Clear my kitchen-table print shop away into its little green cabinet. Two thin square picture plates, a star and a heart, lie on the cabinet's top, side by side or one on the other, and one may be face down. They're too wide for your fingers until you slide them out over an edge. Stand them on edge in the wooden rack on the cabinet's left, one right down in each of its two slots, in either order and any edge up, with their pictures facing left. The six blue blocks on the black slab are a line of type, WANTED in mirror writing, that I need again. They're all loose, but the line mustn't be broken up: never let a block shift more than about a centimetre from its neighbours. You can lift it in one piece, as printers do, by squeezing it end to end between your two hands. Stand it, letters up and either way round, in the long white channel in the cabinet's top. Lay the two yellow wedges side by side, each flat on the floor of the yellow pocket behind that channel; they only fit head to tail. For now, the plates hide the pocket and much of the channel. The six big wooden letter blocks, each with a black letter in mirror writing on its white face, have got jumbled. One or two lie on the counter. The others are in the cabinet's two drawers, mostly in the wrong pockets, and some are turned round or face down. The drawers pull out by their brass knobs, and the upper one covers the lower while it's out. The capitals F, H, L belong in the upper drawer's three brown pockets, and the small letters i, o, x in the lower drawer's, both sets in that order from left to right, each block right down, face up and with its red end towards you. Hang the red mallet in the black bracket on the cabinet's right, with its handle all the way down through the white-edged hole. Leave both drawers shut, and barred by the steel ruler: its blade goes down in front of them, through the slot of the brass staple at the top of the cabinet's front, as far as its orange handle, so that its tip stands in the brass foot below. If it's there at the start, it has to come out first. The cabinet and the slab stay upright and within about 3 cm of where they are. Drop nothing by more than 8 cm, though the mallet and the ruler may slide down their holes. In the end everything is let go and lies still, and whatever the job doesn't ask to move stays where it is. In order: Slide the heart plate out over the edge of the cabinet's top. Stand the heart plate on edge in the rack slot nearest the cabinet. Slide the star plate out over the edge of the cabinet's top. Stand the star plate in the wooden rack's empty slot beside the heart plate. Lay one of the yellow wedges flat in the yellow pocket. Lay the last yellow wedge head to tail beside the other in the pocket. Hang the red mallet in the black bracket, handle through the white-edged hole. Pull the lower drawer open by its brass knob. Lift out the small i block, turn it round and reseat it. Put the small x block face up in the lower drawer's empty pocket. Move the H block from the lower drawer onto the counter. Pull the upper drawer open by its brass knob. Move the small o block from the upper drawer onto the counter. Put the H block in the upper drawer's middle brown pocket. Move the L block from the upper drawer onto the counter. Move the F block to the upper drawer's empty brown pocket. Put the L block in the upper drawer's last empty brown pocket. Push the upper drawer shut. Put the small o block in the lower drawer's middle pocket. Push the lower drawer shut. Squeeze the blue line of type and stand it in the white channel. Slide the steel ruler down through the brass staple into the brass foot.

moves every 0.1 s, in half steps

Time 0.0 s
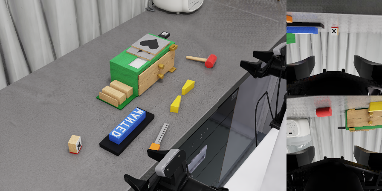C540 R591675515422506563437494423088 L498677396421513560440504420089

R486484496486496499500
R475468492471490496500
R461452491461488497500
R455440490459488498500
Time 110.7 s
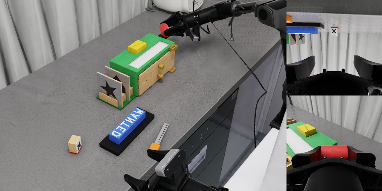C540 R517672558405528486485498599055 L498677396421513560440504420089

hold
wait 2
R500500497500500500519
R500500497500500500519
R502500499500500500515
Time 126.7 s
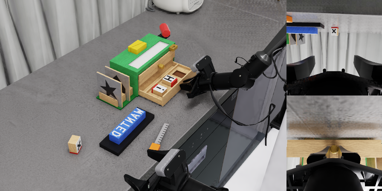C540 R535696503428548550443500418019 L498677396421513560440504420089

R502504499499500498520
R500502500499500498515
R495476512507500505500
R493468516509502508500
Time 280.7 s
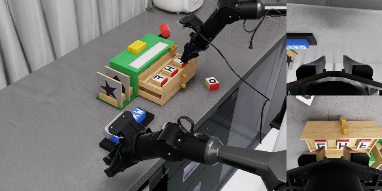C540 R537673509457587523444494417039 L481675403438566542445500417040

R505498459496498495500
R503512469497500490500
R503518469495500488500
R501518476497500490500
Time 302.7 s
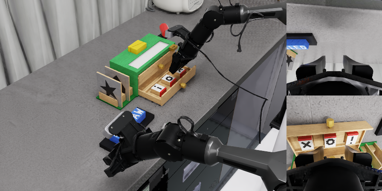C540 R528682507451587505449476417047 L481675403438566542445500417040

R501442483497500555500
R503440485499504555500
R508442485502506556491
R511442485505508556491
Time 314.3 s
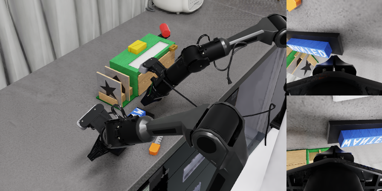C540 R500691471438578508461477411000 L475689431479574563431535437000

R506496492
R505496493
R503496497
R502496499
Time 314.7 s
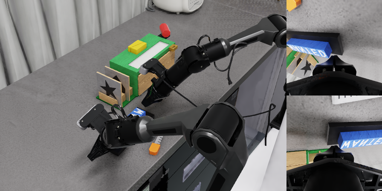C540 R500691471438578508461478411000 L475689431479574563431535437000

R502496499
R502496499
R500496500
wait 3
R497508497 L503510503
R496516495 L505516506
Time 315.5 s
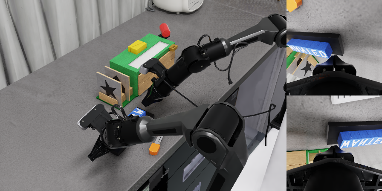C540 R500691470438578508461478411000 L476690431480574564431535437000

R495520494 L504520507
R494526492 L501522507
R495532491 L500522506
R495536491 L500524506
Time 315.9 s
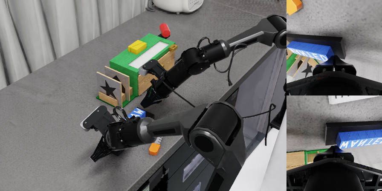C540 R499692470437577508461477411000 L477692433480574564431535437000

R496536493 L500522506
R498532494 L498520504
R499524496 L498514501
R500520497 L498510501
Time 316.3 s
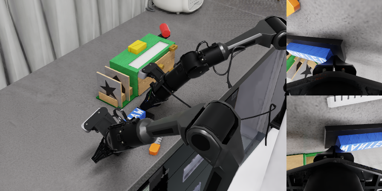C540 R499694469437577508460477411000 L477694434479574564431535437000

R500518497 L497508500
R500518497 L499508498
R500518497 L499508498
R502514499 L499508498
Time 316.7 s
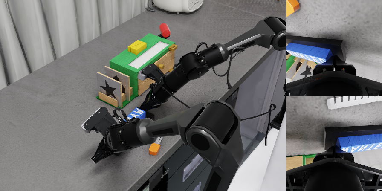C540 R499696469438578508461477411000 L477694434479574564431535437000

R500510500 L499506498
R500504500
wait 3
R496498495 L503500503
R491498489498500501500 L506502508
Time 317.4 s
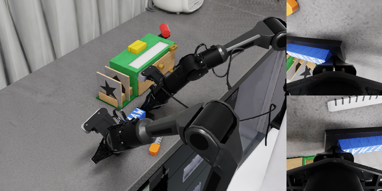C540 R499697469438578508461478411000 L477695434479574564431535437000

R487492485495500504500 L512500511502504496500
R485482482494498508500 L517498511502506493500
R483474480493498511500 L520492512504506492500
R481466477493496514500 L524488513505508491500
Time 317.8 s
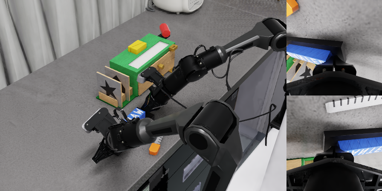C540 R498697468438578508461477411000 L477695434479575563431535437000

R482460479492496512500 L527482514505508491500
R483456480492496512500 L527476514505508491500
R486448480493498511500 L523468512504506492500
R487440482493498511500 L520462512503506495500
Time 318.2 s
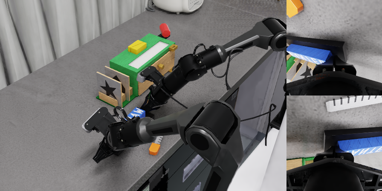C540 R498697468439579507460477411000 L478694434481575563432537436000

R489432483493498511500 L517456514503506495500
R490430485493496511500 L516454516503504497500
R494428490493496511500 L517450520
R498428494495496509500 L518446521503502497500
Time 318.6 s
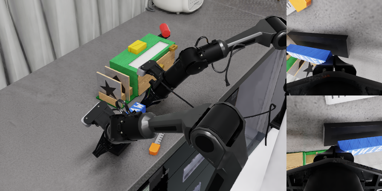C540 R499691469439579507460477411000 L478689435481576563433537436000

R503428500495496509500 L518442527504500499500
R507430505495496509500 L516438531504498502500
R510432512494498508500 L515436540505496503500
R514434517494498508500 L513434544505496503500
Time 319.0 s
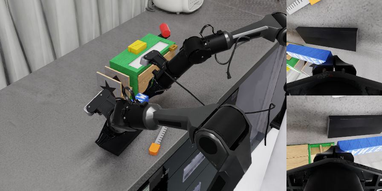C540 R502684473439579507460477411000 L481682439481576562433536435000

R518436521495498507500 L515436552505496503500
R519438526495496507500 L514436557507496505500
R520444530494496505500 L517434564508496506500
R523450533494496505500 L518432568509498508500
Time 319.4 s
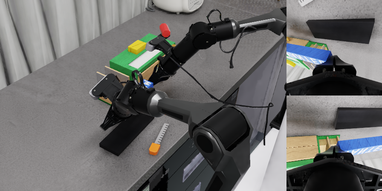C540 R505676480438578507460476411000 L484675447480576562433536435000

R522454539494498505500 L520434574511498507500
R521456540494498505500 L520434580512500508500
R518458543492498506500 L521436584514500507500
R516458544492498506500 L521436587515500508500
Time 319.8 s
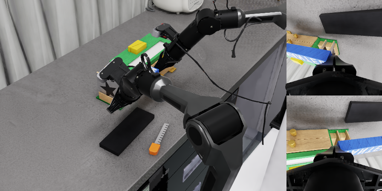C540 R510671491438578507460476412000 L488669458480575563432536436000

R513466547494498505500 L519434591518500509500
R509474548494498505500 L517430595519502510500
R501480526494496505500 L509436573519502510500
R499482527494496502500 L508438574523500509500
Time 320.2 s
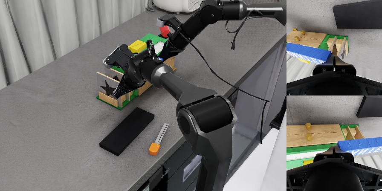C540 R513669501439579508458477412000 L491666468481575563431536437000

R500484531497496500500 L508436582529500507500
R499480543499496498500 L509432592531500506500
R496482545500498497500 L506430594534502506500
R493486545500498497500 L503430591534500506500
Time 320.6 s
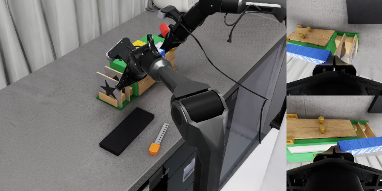C540 R516666512442580511457481412000 L493666479484573566431540439000

R493490542499498498500 L504430588534500506500
R491494521 L503430566529498507500
R490494516498496501500 L500428560529498507500
R489492515498496501500 L499426555532498507500
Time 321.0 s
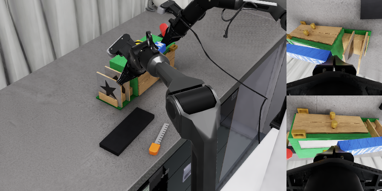C540 R516665520443581514456485411000 L493667487486571569432543441000

R487492513 L500424552531500508500
R489496512497498500500 L500424550531500508500
R488496507 L497422547532500510500
R488496505497498500500 L496422542530498511500
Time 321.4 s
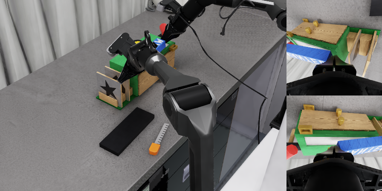C540 R516665524445582516456488411000 L493668492487570571433546442000

R488496505 L497420539530498511500
R487496497 L499418533530498511500
R487494497497498503500 L496418529527498511500
R486490496 L496420529526498509500
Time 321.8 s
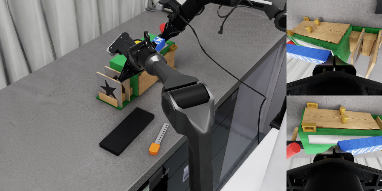C540 R516664527446582517456489411000 L493669495488569572433548443000

R485488497497498505500 L496424529526498509500
R485490494497498505500 L499424524526498509500
R487494490497498505500 L498422520526498509500
R487494490495498504500 L498418520526498512500
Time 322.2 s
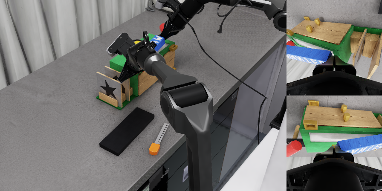C540 R516664528445582519455490411000 L493670496488569572434549443000

R487494487494498505500 L497416518526498512500
R487494487494498505500 L497418518526498512500
R487496487494498505500 L497418518526498512500
R488496486494498505500 L497424515523498512500
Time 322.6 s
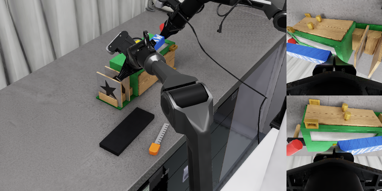C540 R516663529445581519455490411000 L492666497487565574433550444000

R490498485495496504500 L502436512519500510500
R489500481495496504500 L505456509512500505500
R489500481497496503500 L506478508507502502500
R489500481 L508494506
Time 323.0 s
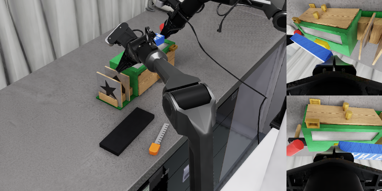C540 R516663530445581519454489412000 L491659497483559579432551447000

R490498479 L509506505
R490496479 L509508505
R490494479 L509510505
R490494479497496503500 L511510504
R490494479 L511510504
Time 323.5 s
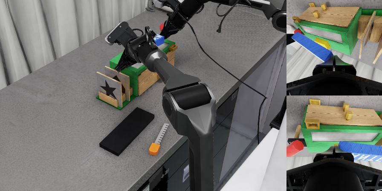C540 R516664530445582519454489412000 L491658497483559579431550448000

R492494478 L511510504
R493492480 L511512504
R493494480 L512510505
R493492480 L512510505
R494498484491496508500 L513508510490502501500
R494504490485496513500 L517506514482502507500
R496510495480494517500 L520510517474502509500
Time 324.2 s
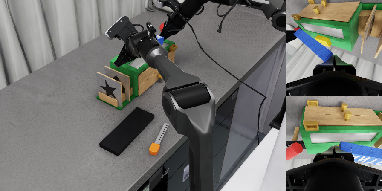C540 R516666530443581514454483413000 L491654499480559578428546447000

R496508498479496518500 L523524518468502509500
R498498510486496514500 L519548523470502502500
R500490521495498512500 L516568528473500496500
R499492527501498507500 L513584531477500491500
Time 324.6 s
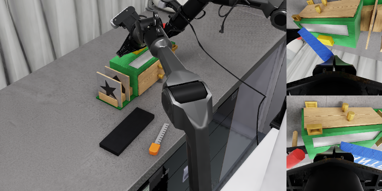C540 R516669534439579508455475414000 L493653503478564573426538445000

R498494523502498506500 L510588528478500490500
R499494514 L510578521481500490500
R497488505 L509562514485500492500
R497486500 L511550509489500493500
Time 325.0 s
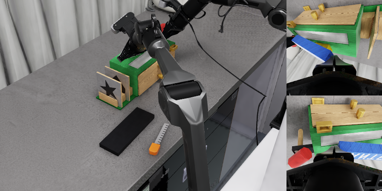C540 R516671539439578510455475414000 L493660507480570569427536442000

R498488494500496503500 L511544507492500494500
R499490493 L511544507492500494500
R499492493 L508546506491500492500
R500494494 L509548508491500492500
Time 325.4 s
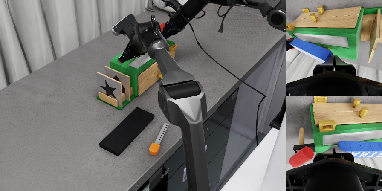C540 R516671540438578510456476414000 L493663508481571568427536442000

R499494493 L508542506492500494500
R500494487 L508532504495500494500
R501494486 L508522501496498495500
R501494483 L507518499
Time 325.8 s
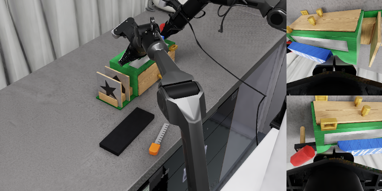C540 R516671541438577511456476413000 L494666508482572567427536441000

R501494483 L507518499
R501494483 L507518499
R501494483 L506516500
R501494486 L506512500
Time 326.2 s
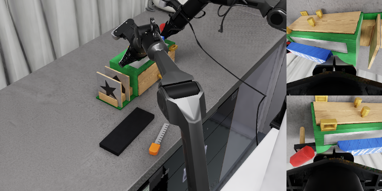C540 R516671540438578510457476413000 L494667508482573566428536440000

R501494489 L507508502
R499494490 L505506503
R499494490 L505502503
R499496493 L505502503
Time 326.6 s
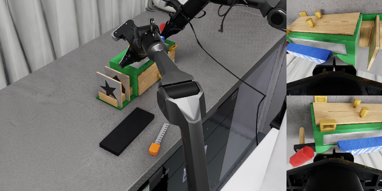C540 R516671540438578509457476413000 L493668508482574565429536440000

R499496493 L505500503
R499498493 L505500503
R498498491 L505498503
R499498493 L505498503
R499498493 L507498502
R498498491 L507498502
R499498493 L505498503
R499498493 L507496505
R499500493 L505496503
R498500494 L505496503
R498500494 L505494503
R498502494 L505494503
R499510493 L507500502498502501500
R499518493496498501500 L508504501
R499522493 L508508501497502503500
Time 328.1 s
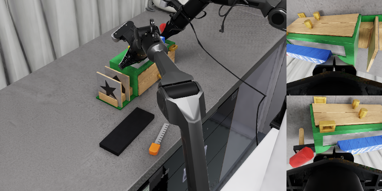C540 R517671539437578508457475413000 L493670507482575564428535439000

R497522497 L508510504
R497520497 L508512504
R497520497 L508514504
R496520498 L508516504
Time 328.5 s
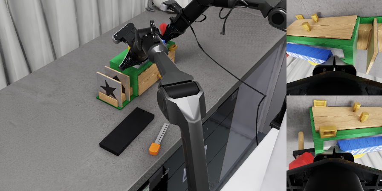C540 R517674539437578507457474413000 L493672507481575563428533439000

R497518500 L507516505503500500500
R497514500 L507510505
R497516500502502499500 L507506505
R497518497 L508510504503502497500
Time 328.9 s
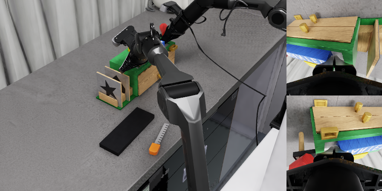C540 R517675540437577508457474413000 L493674508481574564428534439000

R499518496 L508510501
R498514494 L508510501
R499512493 L507510499
R499510493 L507508499
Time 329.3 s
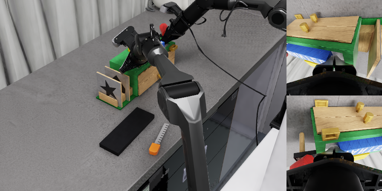C540 R517676540436577509457474414000 L493674508481573565429535440000

R498510491 L507508499
R498512491 L507508499
R498510491 L507510499
R499510493 L507510499
R498510491 L507508499
R498510491 L507508499
R498510491 L507508499
R498510491 L507508499
R499512493 L509508498
R498512491 L507508499
R500512497502500496500 L503510495496500501500
R505512503503500495500 L499512490494498502500
R504512505503502495500 L497512490494498502500
R508510509505502493500 L494510487493498501500
R512510514505504493500 L490510482491498502500
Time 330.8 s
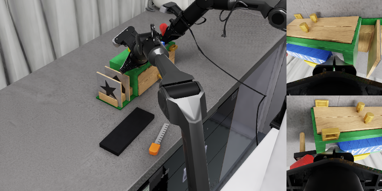C540 R517676540437577510456475414000 L493674508480573565429535439000

R513510518506504492500 L488512479490496503500
R511510517505504493500 L488512479491496502500
R511510517505502493500 L488510479491498502500
R511510517505502493500 L486510480491498502500
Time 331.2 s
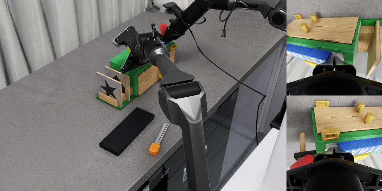C540 R517676540438577511456476414000 L494674508480574565429535438000

R511510517505502493500 L485510482491498502500
R511510517503502495500 L485510482491498502500
R511510517503502495500 L485510482491498502500
R511510517503502495500 L486510483491498502500
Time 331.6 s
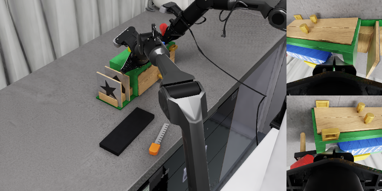C540 R517676540438578511456477414000 L494674507480574564429534438000

R510508515 L487510485494498502500
R509506516 L484506487
R506504516 L484504490
R503502516 L484504493
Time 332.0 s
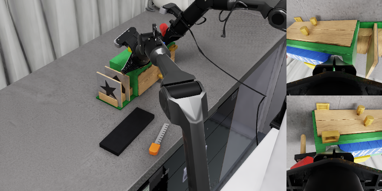C540 R517677540440579510455477414000 L495674507480575563429534438000

R504500515 L484504493
R503500513 L484504493
R503500510 L488504495
R503500510 L492504496
